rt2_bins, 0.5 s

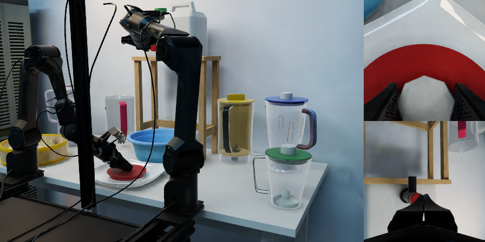R 307 10 435, 87 35 -35, -37 93 1, 0. L 166 10 42, 61 -51 -60, -64 -76 -1, 41. Camera -817 -725 421, 87 46 -18, 47 -88 -1

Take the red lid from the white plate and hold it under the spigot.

0 128 128 128 128 128 128 255 128 127 151 128 128 127 255
